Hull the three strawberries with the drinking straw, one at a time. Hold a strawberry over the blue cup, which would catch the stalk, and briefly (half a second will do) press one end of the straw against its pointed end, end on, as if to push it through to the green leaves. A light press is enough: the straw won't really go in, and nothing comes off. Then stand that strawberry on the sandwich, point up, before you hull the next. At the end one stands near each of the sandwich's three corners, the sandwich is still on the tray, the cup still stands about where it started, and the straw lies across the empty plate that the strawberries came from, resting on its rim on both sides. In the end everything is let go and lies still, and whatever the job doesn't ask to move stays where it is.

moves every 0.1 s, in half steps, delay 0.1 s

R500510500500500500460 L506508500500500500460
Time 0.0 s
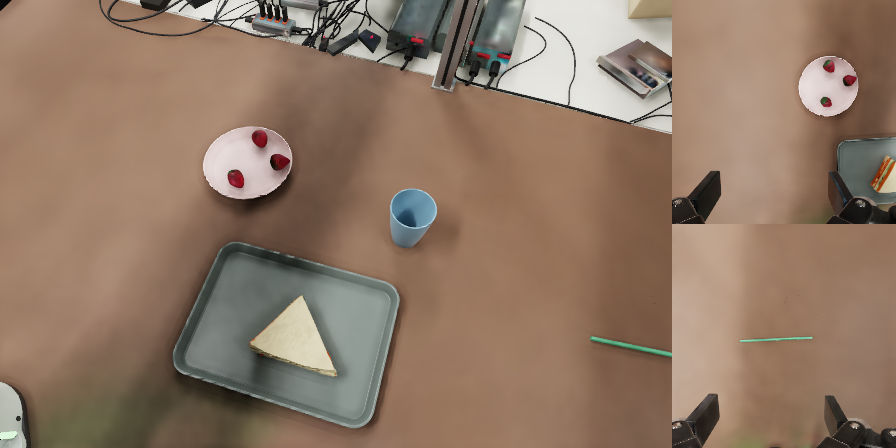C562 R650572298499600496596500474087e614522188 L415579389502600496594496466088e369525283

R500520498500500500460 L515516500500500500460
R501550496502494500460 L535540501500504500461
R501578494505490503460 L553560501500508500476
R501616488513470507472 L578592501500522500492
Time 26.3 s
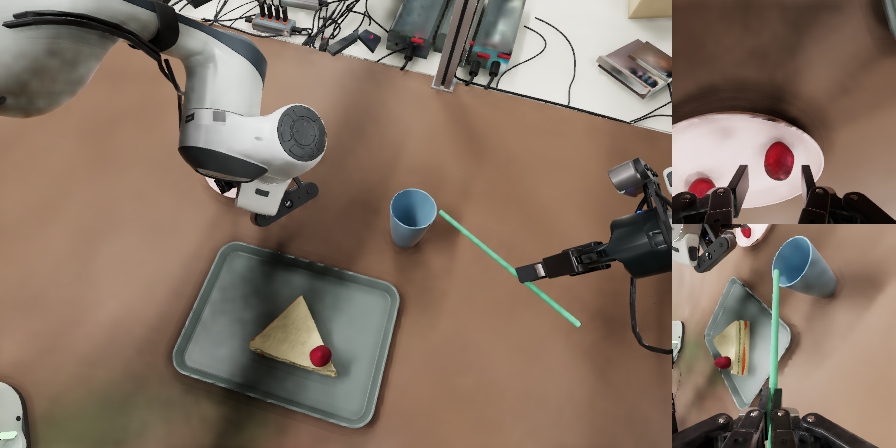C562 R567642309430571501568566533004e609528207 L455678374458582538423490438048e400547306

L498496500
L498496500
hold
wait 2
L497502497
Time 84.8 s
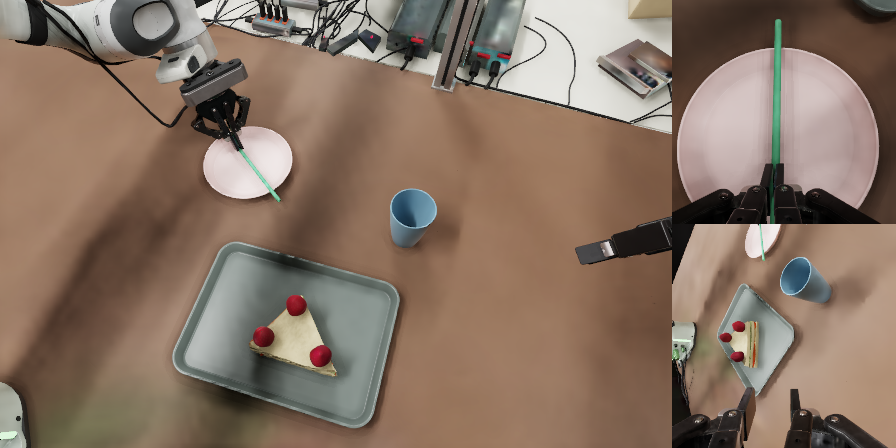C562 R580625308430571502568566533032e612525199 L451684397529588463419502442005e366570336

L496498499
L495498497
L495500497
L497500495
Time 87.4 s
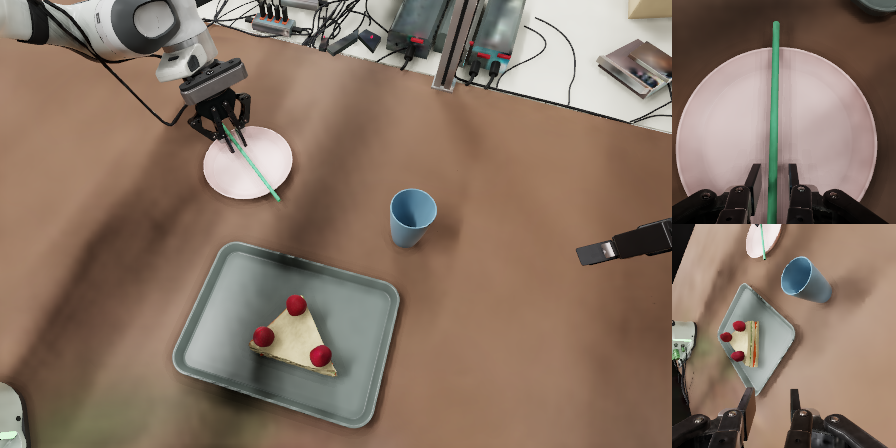C562 R580624308430571502568566533032e612525199 L450684397528588462418501442026e366570336

L500424500
L498394500
L494374500
L494380500
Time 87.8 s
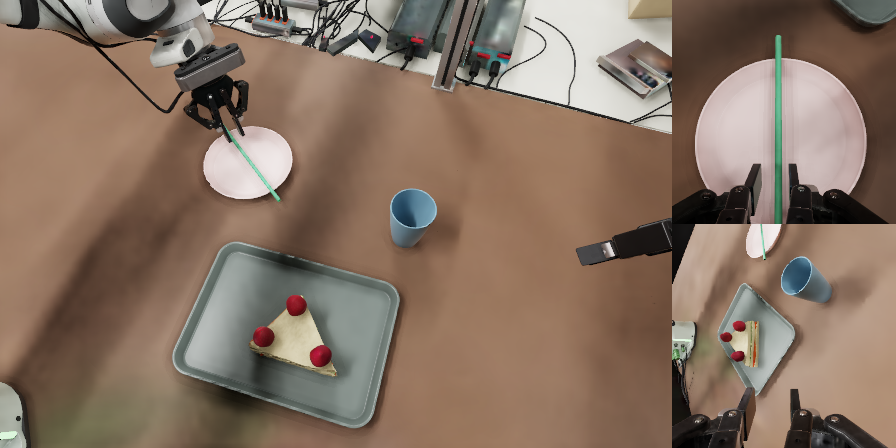C562 R580624308430571502568566533032e612525199 L450673398526589463417501444026e366565334

L494392499496496499500
L499424496495494497500
L506448493495494497500
L508472492493494494500
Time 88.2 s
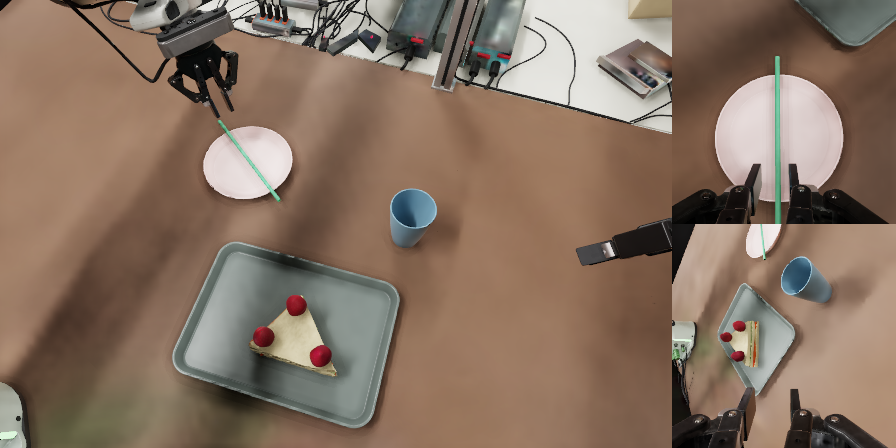C562 R580624308430571502568566533032e612525199 L448660399525590464417501444026e365559331

L511486490493496494500
L511490490493496494500
L511492490493496494500
L513492491493496494500
L513492491493496494500
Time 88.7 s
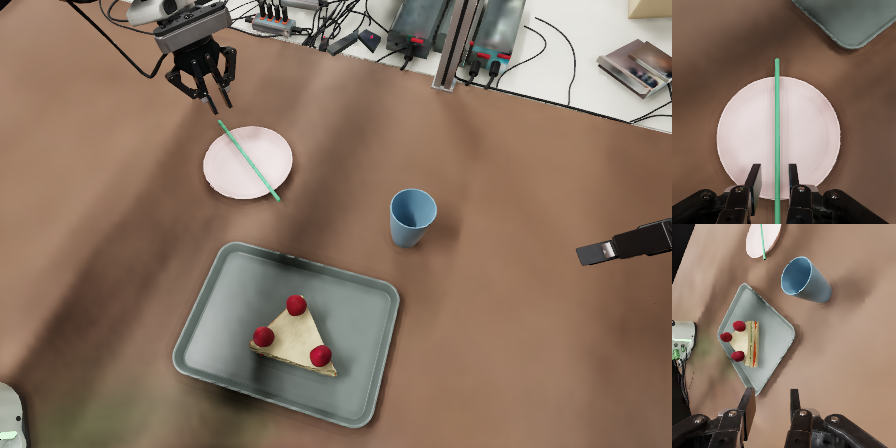C562 R580624308430571502568566533032e612525199 L448658399525590464418500443026e365558330

L510492494495496495500
L507494498
L502496499
hold
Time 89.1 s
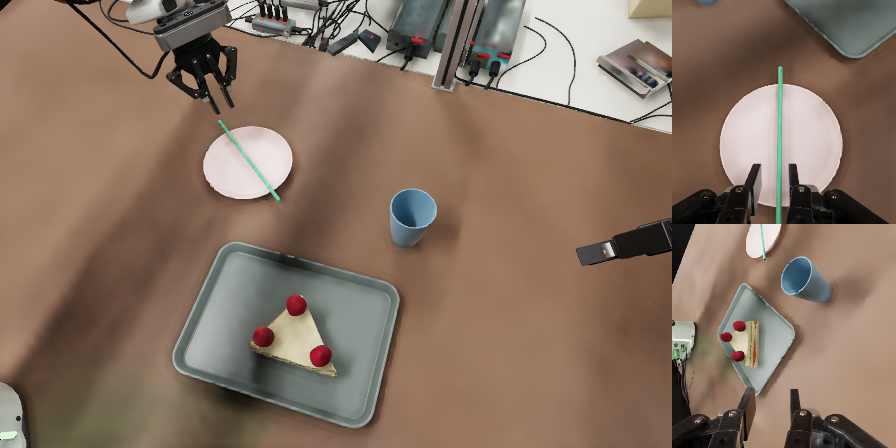C562 R580624308430571502568566533032e612525199 L449657399528588463419501442026e365558330

hold
hold
hold
hold
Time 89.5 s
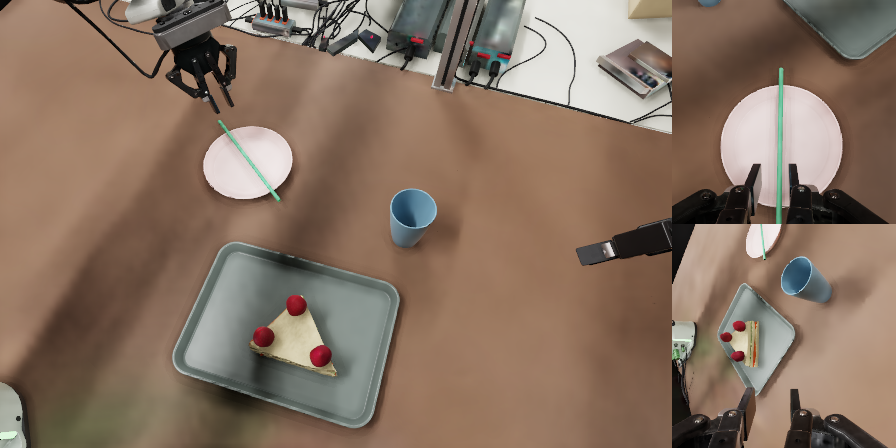C562 R580624308430571502568566533032e612525199 L449657398528588462419501442026e364558330

hold
hold
hold
hold
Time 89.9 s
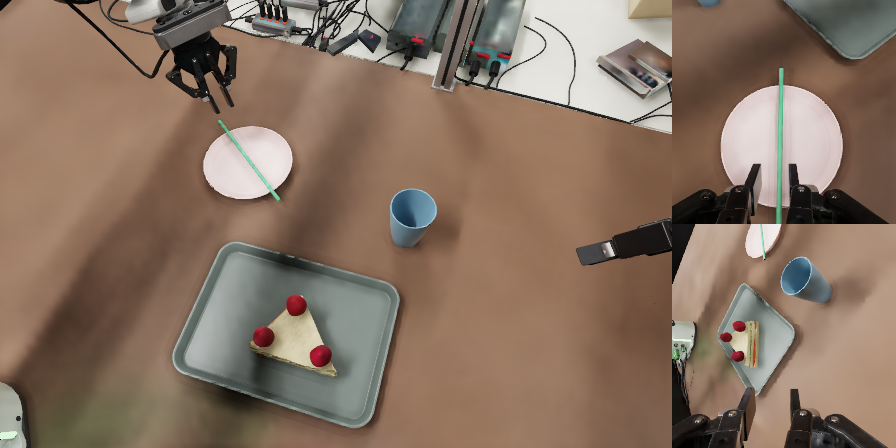C562 R580624308430571502568566533032e612525199 L449657398528588462419501442026e364558330

hold
hold
hold
hold
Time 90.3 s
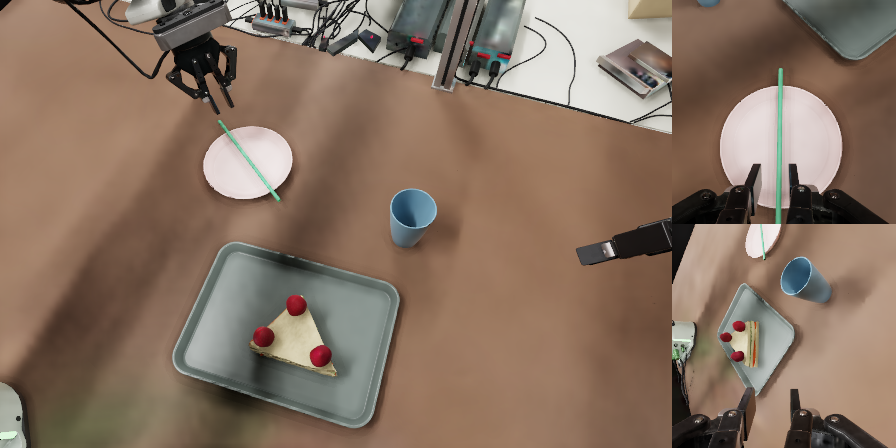C562 R580624308430571502568566533032e612525199 L449657398528588462419501442026e364558330

done
